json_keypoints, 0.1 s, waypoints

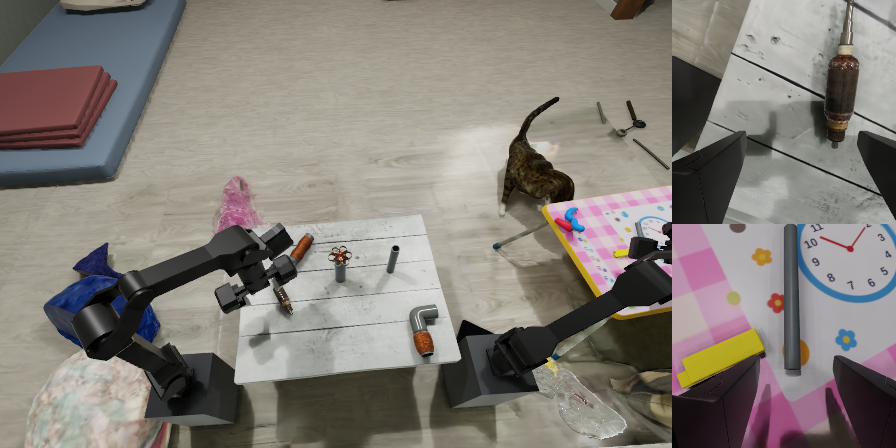R 250 -909 50, 48 -30 -82, -36 -92 12, 45. L 175 189 102, 0 1 -100, 46 -89 -1, 69. Camera -167 13 902, 56 -2 -83, -6 -100 -1
{"right": {"points": [191.9, -873.7, 149.2, 261.8, -879.2, 46.6, 238.3, -939.2, 54.3]}, "left": {"points": [175.4, 187.3, 222.4, 195.9, 149.2, 102.0, 154.6, 227.9, 102.8]}}

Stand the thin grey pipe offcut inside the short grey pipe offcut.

{"right": {"points": [196.2, -877.2, 131.5, 263.8, -889.6, 29.7, 244.3, -938.2, 36.4]}, "left": {"points": [176.5, 187.0, 222.0, 196.5, 148.7, 101.3, 154.0, 228.4, 102.8]}}
